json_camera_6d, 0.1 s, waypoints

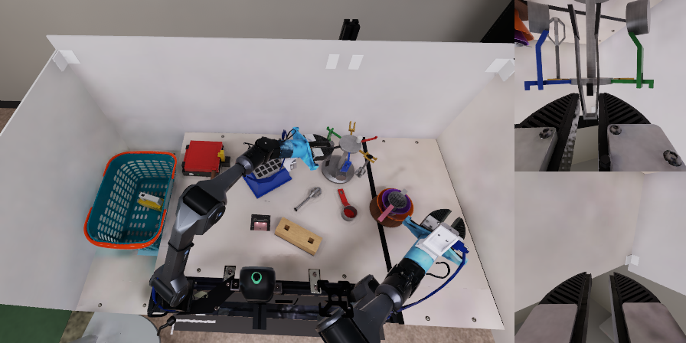R 534 128 734, 74 -59 33, -67 -60 43, 20. L 235 -84 895, 90 -10 42, -31 -82 47, 20. Camera 1077, -1 -50 -86
{"right": {"position": [0.534, 0.128, 0.734], "rotation": [0.055, 0.541, 0.839, -0.671, -0.602, 0.432], "gripper": 0.020}, "left": {"position": [0.235, -0.084, 0.895], "rotation": [-0.304, 0.558, 0.772, -0.312, -0.824, 0.473], "gripper": 0.020}}

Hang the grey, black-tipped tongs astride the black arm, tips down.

{"right": {"position": [0.533, 0.128, 0.734], "rotation": [0.049, 0.544, 0.838, -0.675, -0.600, 0.429], "gripper": 0.021}, "left": {"position": [0.237, -0.074, 0.912], "rotation": [-0.315, 0.547, 0.776, -0.307, -0.832, 0.462], "gripper": 0.001}}
